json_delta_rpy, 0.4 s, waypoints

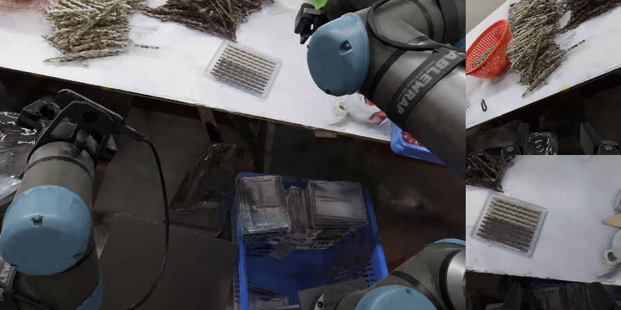R 514 -315 282, 36 -6 -93, -24 -97 -3, 70. L 420 154 244, 83 7 -55, -30 -78 -56, 52. Camera 72 -3 745, 42 -17 -89, -18 -98 10

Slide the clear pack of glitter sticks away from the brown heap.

{"right": {"position": {"x": 94.7, "y": 32.3, "z": -90.4}, "rotation": {"roll": 0.8, "pitch": 5.2, "yaw": -8.8}, "grip": 0.79}, "left": {"position": {"x": 26.1, "y": -131.6, "z": -104.6}, "rotation": {"roll": 21.9, "pitch": -13.1, "yaw": -19.1}}}
